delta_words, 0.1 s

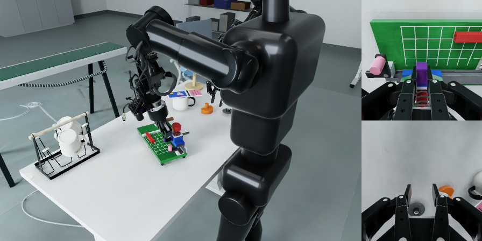R 166 594 1144, -14 99 1, -81 -12 57, 41. L -57 628 909, 22 97 13, -47 -1 88, 16. Camera 704, 0 52 86, 100 0 0

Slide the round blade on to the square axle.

R right 18 down 2 away 24 tipaway 6 ccw 2 tipright 5 close 1 L right 0 tipaway 0 close 16
